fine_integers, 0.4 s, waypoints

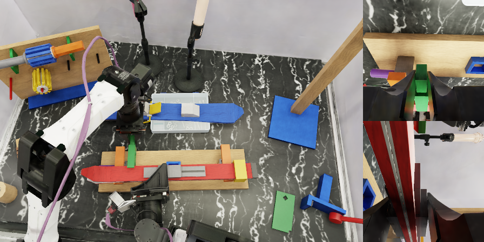R 253 23 102, 98 19 -5, 5 1 100, 42. L 343 124 102, -4 2 -100, 12 -99 -3, 14. Camera 57 -41 893, 41 3 -91, 10 -100 1
25271,2324,10217,11423,13876,13271,4201,34313,12412,10184,-31106,-1881,633,1388

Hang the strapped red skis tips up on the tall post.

25142,1829,8177,11181,14529,12504,0,31022,11951,10680,-31065,-1799,1250,0
